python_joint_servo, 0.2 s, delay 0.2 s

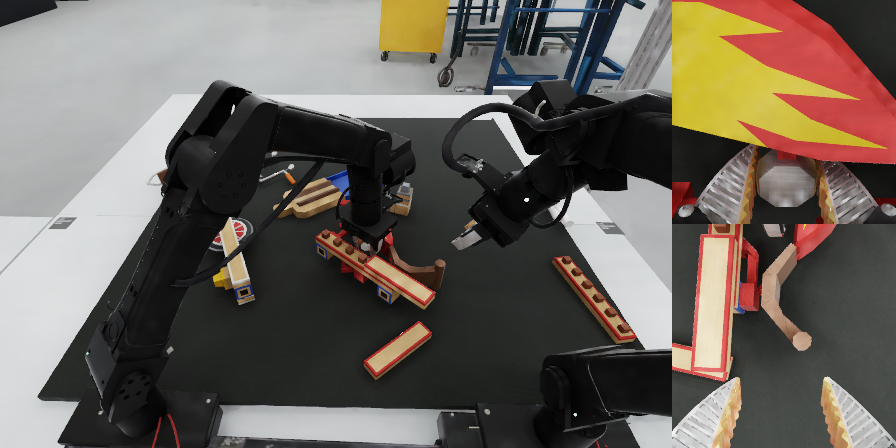R joints 14 62 55 -60 -18 -36, 220 -183 192, 30 37 -88, 79 -62 1, 40. L joints -45 130 104 -58 -1 -5, 329 -35 50, 6 -6 -100, -64 -76 0, 26. Camera -195 -3 566, 75 4 -66, 4 -100 -1
right.servo_j([0.241, 1.079, 0.953, -1.039, -0.309, -0.635])
right.gripper.move(0.040)
left.servo_j([-0.785, 2.273, 1.819, -1.014, -0.011, -0.080])
left.gripper.move(0.026)

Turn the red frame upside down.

right.gripper.move(0.039)
left.servo_j([-0.785, 2.236, 1.858, -1.061, -0.012, -0.080])
left.gripper.move(0.000)
